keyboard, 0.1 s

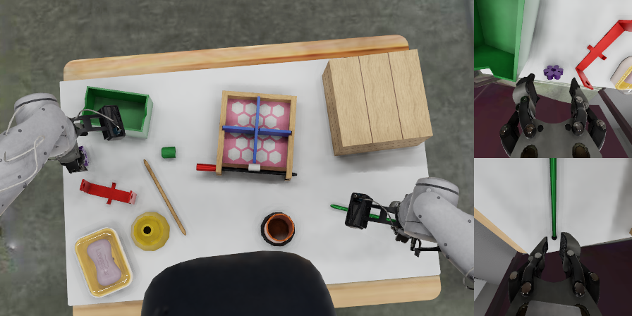R 341 1305 90, 2 100 -1, 25 0 97, 22. L -337 1287 231, 0 100 0, 30 0 -95, 64. Camera 1345, 0 99 17, 100 0 0

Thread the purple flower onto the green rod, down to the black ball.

R> a1 f5 w1 x1 L> f6 w1 x1
